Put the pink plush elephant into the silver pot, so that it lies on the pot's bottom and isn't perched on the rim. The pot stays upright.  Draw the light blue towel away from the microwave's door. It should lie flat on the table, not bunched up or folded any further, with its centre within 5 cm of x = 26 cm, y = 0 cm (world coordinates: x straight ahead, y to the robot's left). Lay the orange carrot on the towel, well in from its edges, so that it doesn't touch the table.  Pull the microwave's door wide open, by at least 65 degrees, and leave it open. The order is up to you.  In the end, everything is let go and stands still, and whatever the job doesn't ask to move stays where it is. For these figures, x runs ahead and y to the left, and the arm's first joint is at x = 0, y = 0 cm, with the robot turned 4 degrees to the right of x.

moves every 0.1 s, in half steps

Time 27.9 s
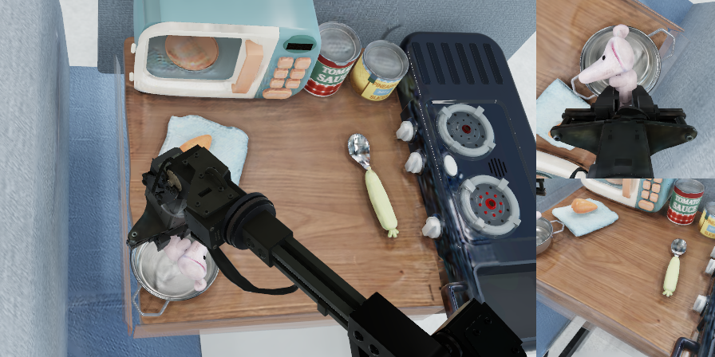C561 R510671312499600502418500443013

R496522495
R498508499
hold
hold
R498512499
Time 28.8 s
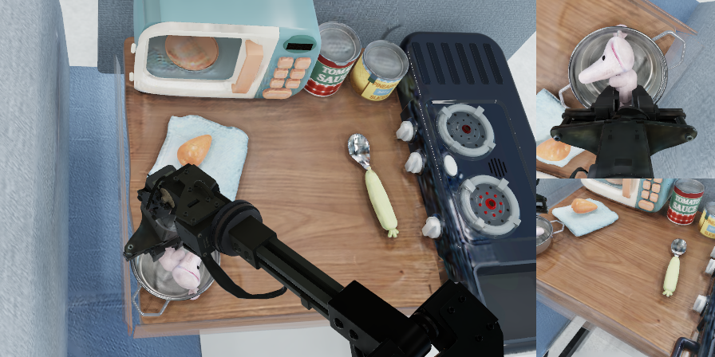C561 R510680312499600502418500443013

R501530496
R500516497500496500518
R500508497500496500518
R500502497500498500511
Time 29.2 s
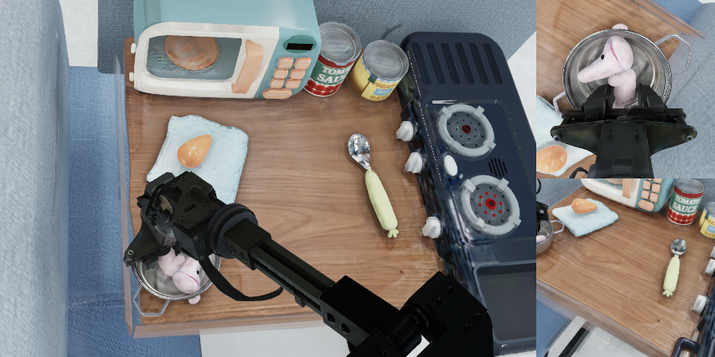C561 R510683312499600502418500442029

hold
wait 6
R496490502
R496478502
R498454503
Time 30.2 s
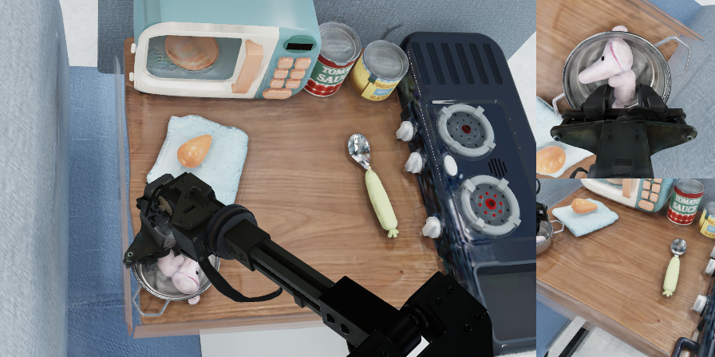C561 R510683311500600500419500442029

R499434502
R504424518502496501500
R512422531502492501500
R535448567502484501494
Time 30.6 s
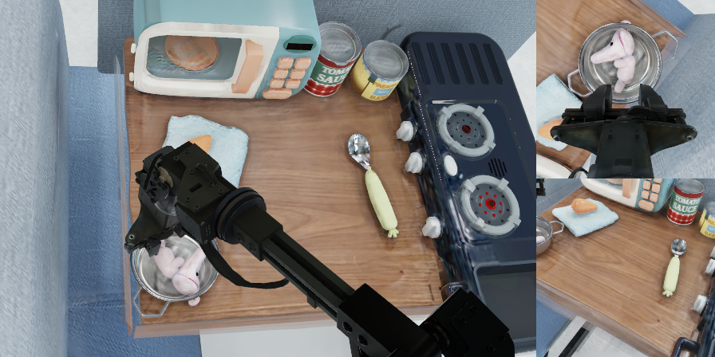C561 R510670314500600500426500433028

R556474597502478501494
R575492615500482500491
R578502618498482499494
R563522590498490499500
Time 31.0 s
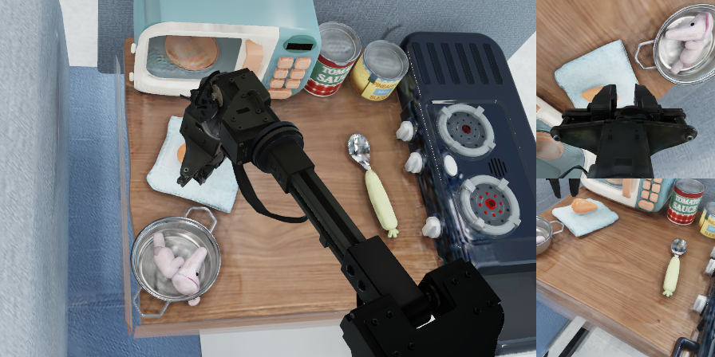C561 R520667334499600503441502419019

R551540566498496499500
R530544534
R516538516
R508520506
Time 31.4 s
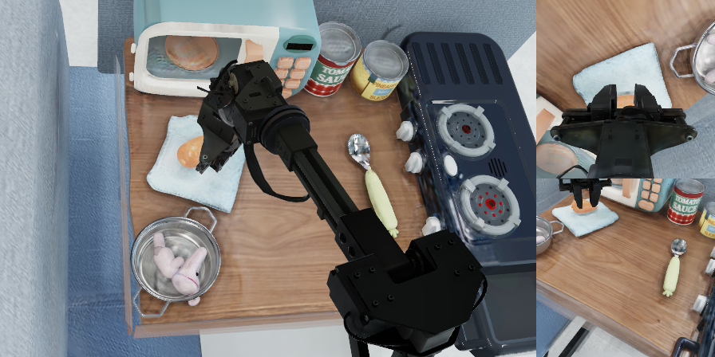C561 R524674340500600502443502418019

R508506503
R506502502
R508500503
R506500502
R506500502
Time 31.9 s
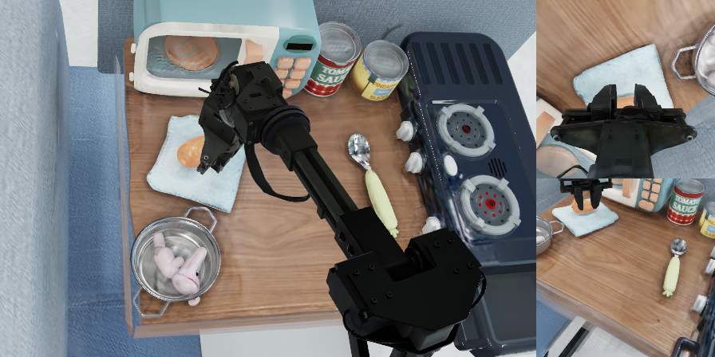C561 R525674340500600502443502418019

R504500501
hold
hold
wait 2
R500510500
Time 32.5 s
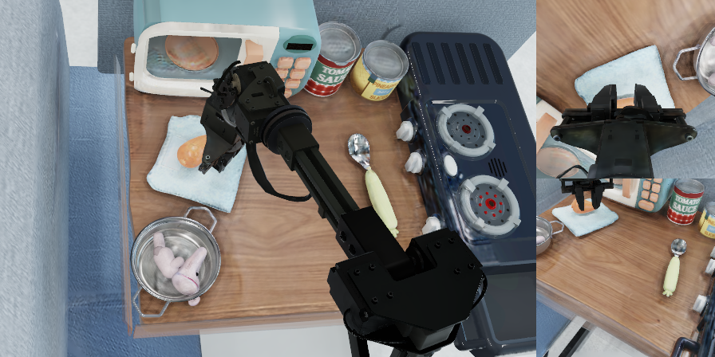C561 R525675340500600502442502418019

R498520499
R498536499
R498546499
R502538497
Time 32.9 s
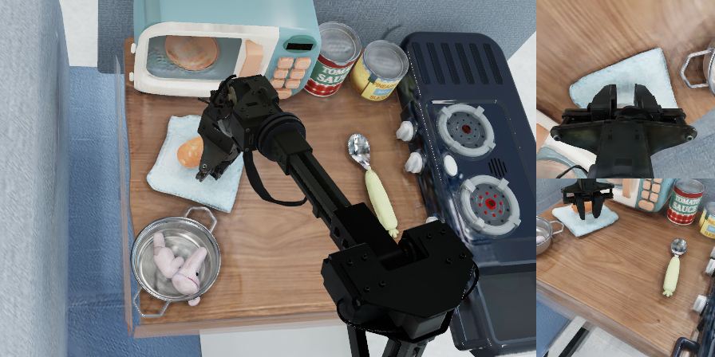C561 R525681341500600502442502419019

R506526495
R522510486
R542504479
R561500467
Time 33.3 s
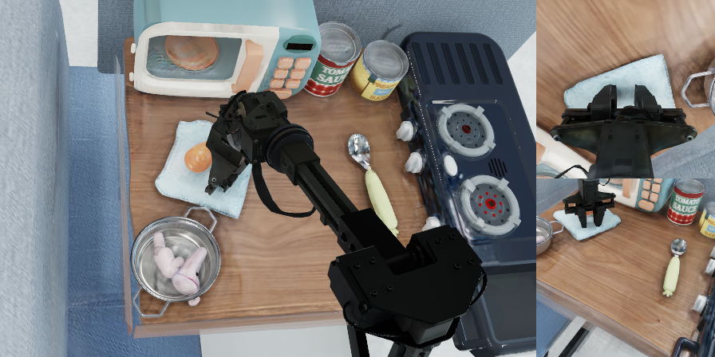C561 R530683338499600503444502417019

R573500464
R576500456
R574500455
R571500450
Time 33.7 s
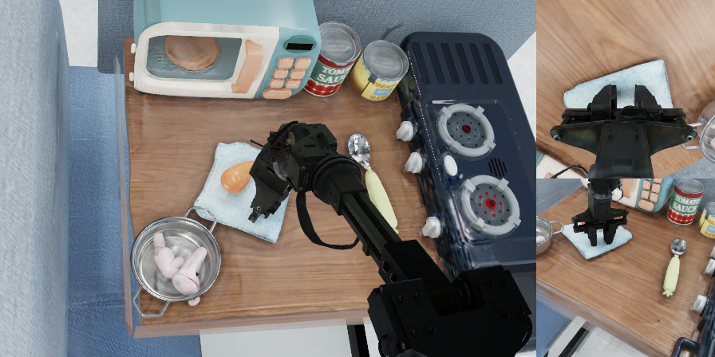C561 R543683330500600503444502417019

R570500447
R567500445
R561502446
R544502460
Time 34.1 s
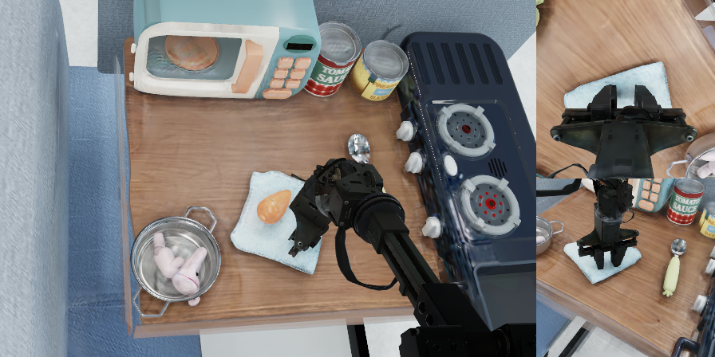C561 R554683321500600503444502417019

R531502471
R516502484
R509502491
R504502495
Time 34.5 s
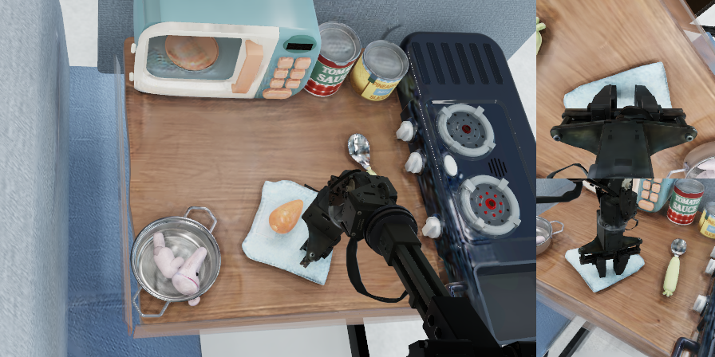C561 R557683319500600503443502418019

R504502495
R502504494
R502502494
R502502497
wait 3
R500490500
R500478503
R501450506
